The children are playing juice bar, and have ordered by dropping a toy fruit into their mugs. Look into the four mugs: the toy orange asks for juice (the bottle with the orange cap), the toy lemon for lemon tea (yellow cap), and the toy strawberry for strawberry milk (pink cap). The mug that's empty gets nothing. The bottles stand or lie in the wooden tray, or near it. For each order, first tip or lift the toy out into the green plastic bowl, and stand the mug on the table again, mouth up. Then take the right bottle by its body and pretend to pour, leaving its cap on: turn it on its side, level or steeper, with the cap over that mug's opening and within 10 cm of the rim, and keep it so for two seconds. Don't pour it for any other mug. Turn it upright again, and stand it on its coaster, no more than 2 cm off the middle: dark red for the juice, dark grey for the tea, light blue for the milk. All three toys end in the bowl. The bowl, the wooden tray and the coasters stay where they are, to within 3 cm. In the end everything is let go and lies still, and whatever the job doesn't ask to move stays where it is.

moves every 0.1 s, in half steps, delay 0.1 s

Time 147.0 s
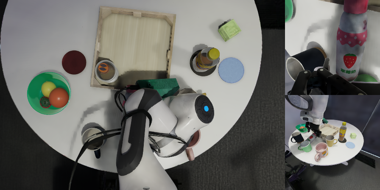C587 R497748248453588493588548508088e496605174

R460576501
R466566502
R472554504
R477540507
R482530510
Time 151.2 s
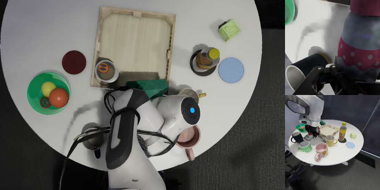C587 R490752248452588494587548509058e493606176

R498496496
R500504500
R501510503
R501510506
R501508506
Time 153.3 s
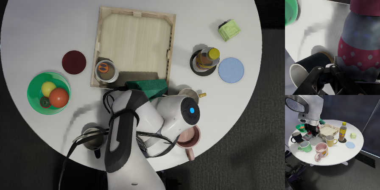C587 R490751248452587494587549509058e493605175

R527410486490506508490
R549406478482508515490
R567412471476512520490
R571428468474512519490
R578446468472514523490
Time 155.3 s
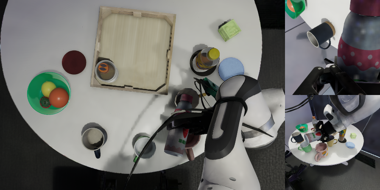C587 R527732237425561475566569469058e518618180

R511490493489500507490
R508490495491500506490
R504490498492500505490
R499490497495500504490
R497488498495500504490
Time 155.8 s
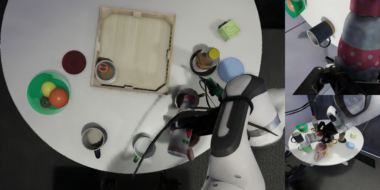C587 R530732236423559474564569467058e520620181

R495488497495500504490
R495488497495500504490
R497490498
R497496501
R496498502
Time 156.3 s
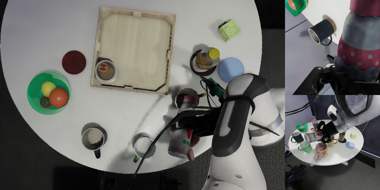C587 R529731236423557473563569465058e520621181

R495502504
R495502504
R496500502
hold
hold
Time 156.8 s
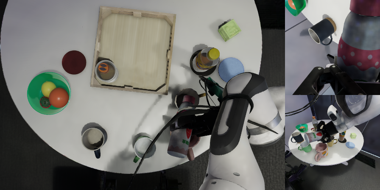C587 R529731236423557472564569465058e519621182

hold
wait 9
R508498510508502495490
R518496520515502491490
R535494538528506485490
R547490550540508477490
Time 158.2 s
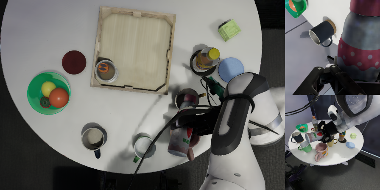C587 R530731237423559474564569466058e519621181

R555484555547510473490
R558480554550510472490
R556480553551510470490
R555482552552510469490
R555484552552508469490
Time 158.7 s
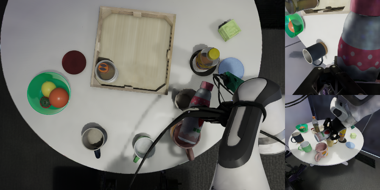C587 R541729250432573497572566479058e518614177

R553484551550508468490
R553484551550508468490
R555486552550510468490
R555486552550510468490
R555488552550508468490
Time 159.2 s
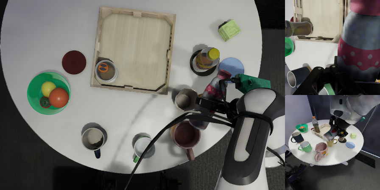C587 R552727262446580526582557492058e516609173

R556490553550508465490
R556490553550508465490
R559494553550510465490
R562496552549510467490
R565506551547510465490
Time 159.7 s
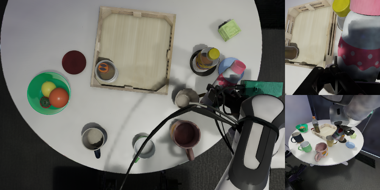C587 R562727274463576554590543501058e516607172

R569516552545510464490
R570532555544510463490
R573542557544510463490
R574548559541510464490
R574550562540510466490
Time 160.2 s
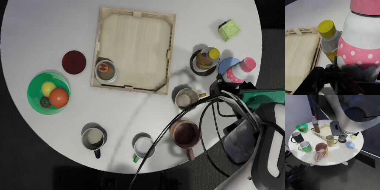C587 R572728284480560578596526505058e520611173

R571548560537510466490
R567546560535508470490
R556542553530506474490
R549540546526506476490
R540542538520504479490
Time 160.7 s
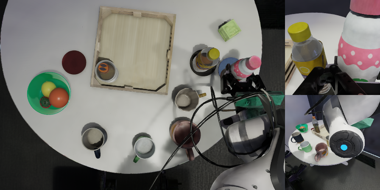C587 R582734293494542591599510502058e526622179

R532544532516504482490
R523548524510502487490
R517548518506500490490
R513548513505500491490
R510544511502500492490
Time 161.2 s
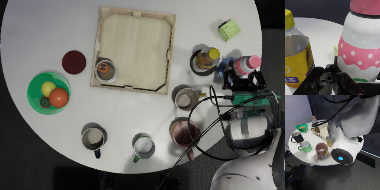C587 R586739297498533594600503500058e529630182

R506542509501500494490
R506540506
R504532505
R504532505
R505532503
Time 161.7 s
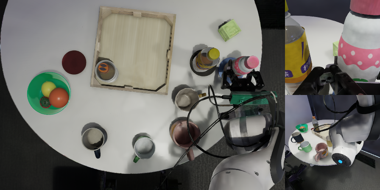C587 R587744298499532595600502500058e531634183

R503530502
R503532502
R503532502
R503528502
R502524504
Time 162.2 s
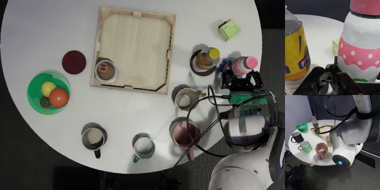C587 R587747298499532595600502500058e531637184

R502520501
R502516501
R502514501
R502514501
R502514501
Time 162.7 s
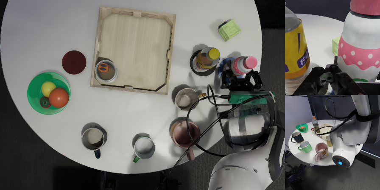C587 R587748298499532595600501501058e532638184

R503514499
R501510498
R500504500
hold
hold
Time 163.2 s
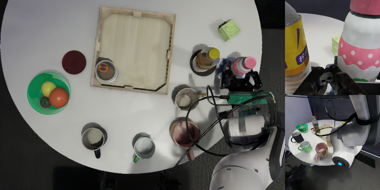C587 R588749298499531595600500501058e533639184

R500504500498500499531
R501504498498500499531
R501504498500500500531
R498508496497500501522
R496512491497500501513
